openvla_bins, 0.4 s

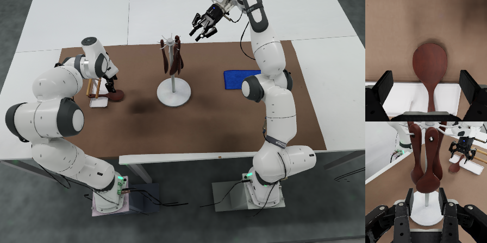R 57 -412 1070, -69 70 19, -63 -70 33, 42. L -390 -207 1281, 6 43 90, 4 90 -44, 88. Camera 1156, -2 -43 -90

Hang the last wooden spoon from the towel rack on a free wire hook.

128 128 128 128 128 128 121 126 135 140 128 129 127 255
